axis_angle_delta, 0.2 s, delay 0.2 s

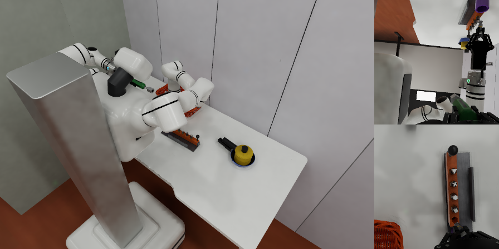R 302 10 101, 0 1 -100, -100 -2 0, 12. L 217 177 322, 2 -99 -11, 99 3 -10, 28. Camera -392 -618 1027, 55 43 -72, 62 -79 0

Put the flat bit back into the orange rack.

right position: -0.1 0.2 -0.5; rotation: -0.80 0.14 0.58 0.8; gripper: 0.0
left position: 0.0 0.0 0.0; gripper: 0.1
